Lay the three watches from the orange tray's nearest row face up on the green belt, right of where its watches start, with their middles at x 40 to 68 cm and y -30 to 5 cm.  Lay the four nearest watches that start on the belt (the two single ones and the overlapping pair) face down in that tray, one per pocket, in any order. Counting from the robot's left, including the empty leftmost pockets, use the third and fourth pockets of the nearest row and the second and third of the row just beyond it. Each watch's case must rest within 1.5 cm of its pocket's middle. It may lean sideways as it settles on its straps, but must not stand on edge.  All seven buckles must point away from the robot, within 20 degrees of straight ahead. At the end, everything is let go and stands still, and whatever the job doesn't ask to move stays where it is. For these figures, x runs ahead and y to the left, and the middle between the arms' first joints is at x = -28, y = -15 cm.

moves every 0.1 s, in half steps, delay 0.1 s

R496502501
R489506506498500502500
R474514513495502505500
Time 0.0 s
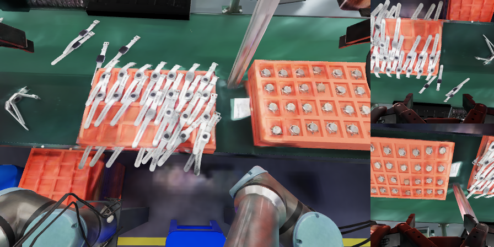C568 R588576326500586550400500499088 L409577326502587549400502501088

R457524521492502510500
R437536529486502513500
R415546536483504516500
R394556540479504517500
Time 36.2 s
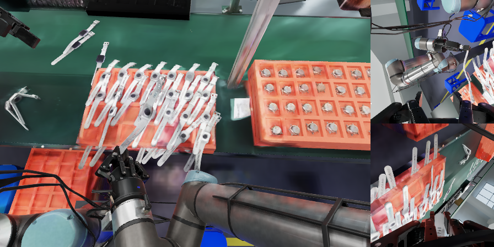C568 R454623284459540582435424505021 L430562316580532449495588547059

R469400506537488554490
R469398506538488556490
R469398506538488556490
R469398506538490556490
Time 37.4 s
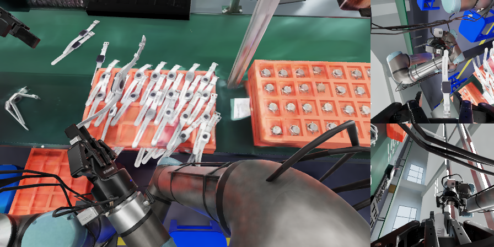C568 R442586286445464575500410457021 L430562316580532449495588547059

R490468502514496520490
R494484501508498511490
R496494501
hold
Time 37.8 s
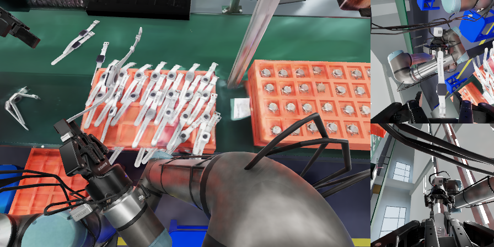C568 R441583286446457573506412453021 L430562316580532449495588547059

hold
hold
L512506500
L541518500500496502500
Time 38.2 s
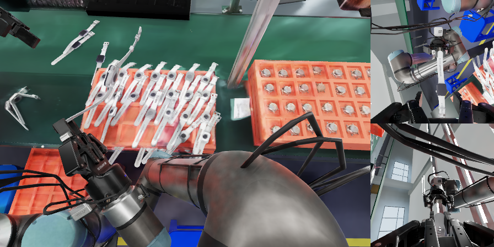C568 R440583286447457572507412452021 L430562316580532449495588547059

L583536495502492502500
L625552485502490502500
L657566470502488502500
L674572454500488498500
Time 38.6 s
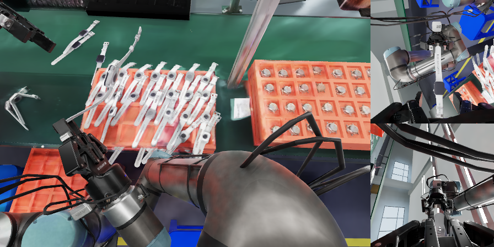C568 R440583286446457572507412452021 L440567315581533452492587548059

L674570440497488496500
L652560434496490493500
L617546441496494493500
L577530458497496495500
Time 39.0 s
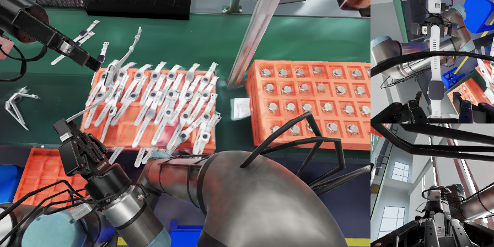C568 R440583286446457573506412453021 L460575309583532455491588547059

L545516472
L523508485
L511504492
L505500497
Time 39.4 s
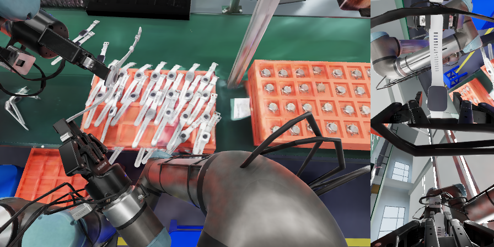C568 R440583286446457573506412453021 L466577306584530455492589546059

hold
hold
L500500500500500500460
L500500500500500500460
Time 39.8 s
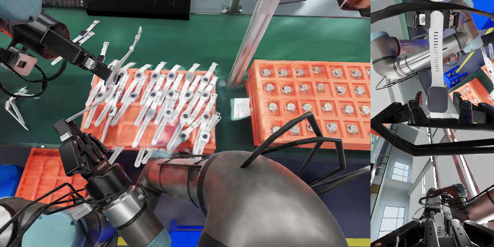C568 R440583286446457573507412453021 L466577306584530456492589546059

L500500500500500500460
hold
L500500500500500500460
L500500500500500500464
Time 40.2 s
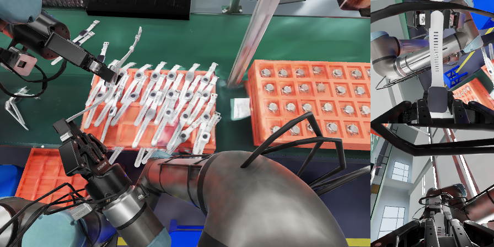C568 R440583286446457573507412453020 L466577306584530456492589546036

L500500500500500500465
R500500500500500500528 L500500500500500500465
R500498500500500500528
R500498500500500500528
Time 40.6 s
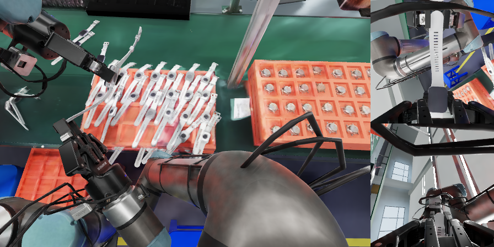C568 R440583286446457573507412453020 L466577306584530456492589546036

R500498500500500500528
R500500500500500500521
R500500500500500500505
hold
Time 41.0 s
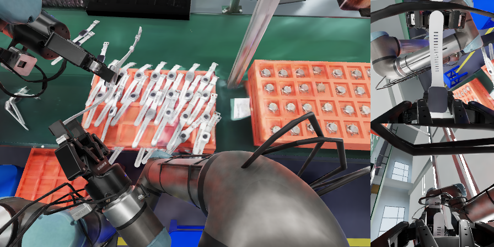C568 R440583286447457573507412453048 L466577306584530456492589546036

hold
L499502504
L501504514499502506490
L503512534497506513490
L504522558492508522490
L507534584490510533490
L511548612488512543490
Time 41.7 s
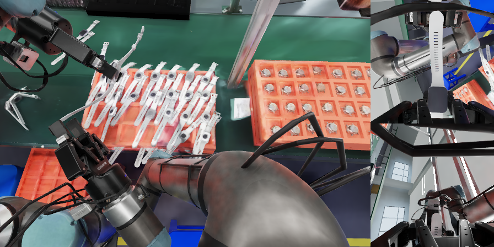C568 R440583286447457573507412453048 L466578310581534453488589544036

L514564640488510553490
L518582668490508561490
L522604696492506569490
L527624721495500577490
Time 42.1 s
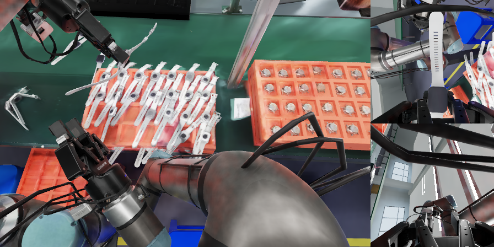C568 R440583286447457573507412452048 L468586327570549448470586541036

L522602677496498560490
L527616692501494565490
L533632710506488568490
L528610668505488554490
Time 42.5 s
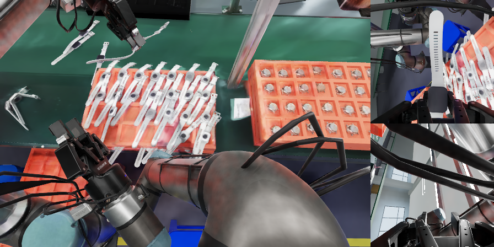C568 R441583286447457573507412452048 L471600350554566447447575540036

L536630695510482561490
L542648714515476564490
L536620674513480553490
L542640698517474556490
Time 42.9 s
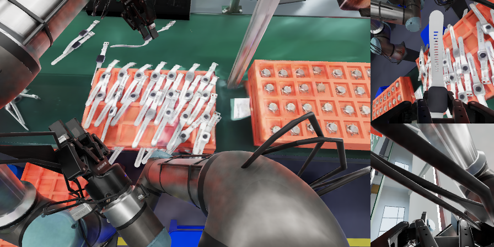C568 R441583286447457573507412452048 L475615374539580454427557538036

L549652710522468559490
L541624669519472545490
L548638684524466548490
L553646689530462547490
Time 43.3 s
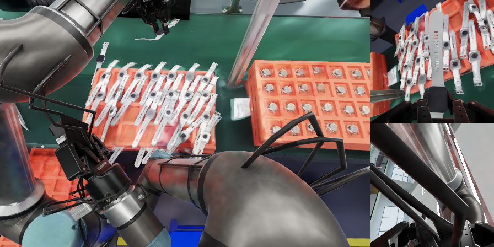C568 R441583286447457573507412452048 L480631396525590465413537532036

L559656700534456548490
L547624658528466537490
L547624652530464535490
L547616639531464530490
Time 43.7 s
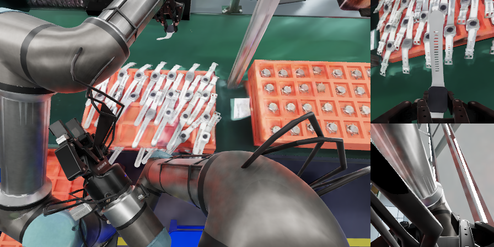C568 R440583286447457573507412452048 L487647418512597479404517521036

L546614636530462529490
L546606623530464525490
L537590603526468519490
L527568574519476514490
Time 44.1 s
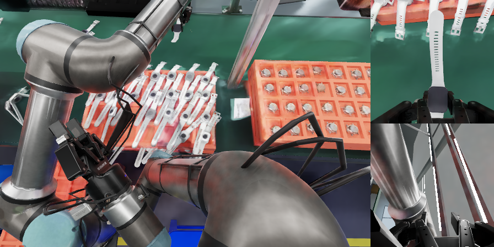C568 R440583286447457573507412453048 L492660433503600493400504508036

L518544547514484507490
L510528527507492505490
L505516515505496503490
L504510507
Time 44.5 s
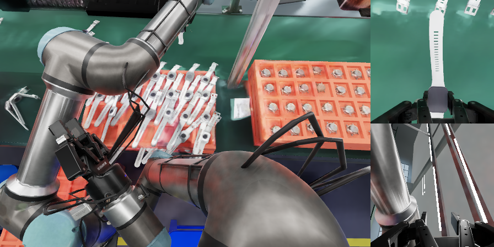C568 R440583286447457573507412453048 L494665439500600498400500502036

L501506504
L500504502
hold
hold
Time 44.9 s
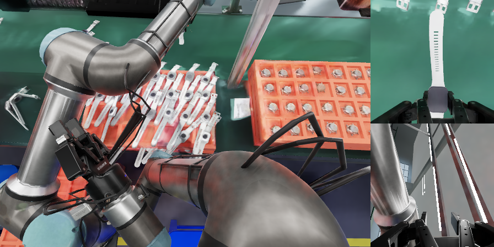C568 R440583286447457573507412453048 L494665439500600499400500501036

L500524500
L500560500
L500580498
L500570498
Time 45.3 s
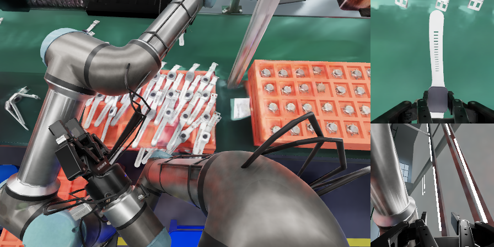C568 R440583286447457573507412453048 L494671439500600499400500501036

L500550498
L500528498
L500514498
L500506500
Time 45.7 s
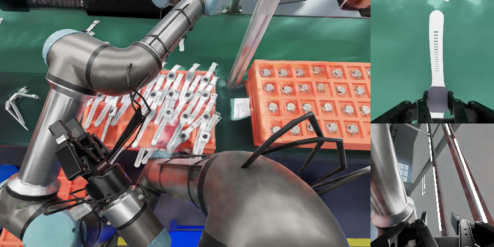C568 R440583286447457573507412453048 L494675439500600499400500501036

hold
hold
hold
hold
